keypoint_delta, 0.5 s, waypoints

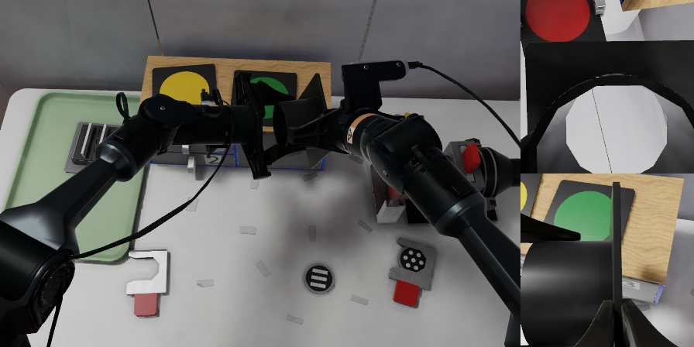R 99 657 414, -26 73 63, 96 15 22, 4. L 48 700 431, 85 45 27, -18 -22 96, 78. Camera 956, 0 90 45, 100 0 0

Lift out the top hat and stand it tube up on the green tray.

R500499500489499497512502503 L499501501510508458494489535
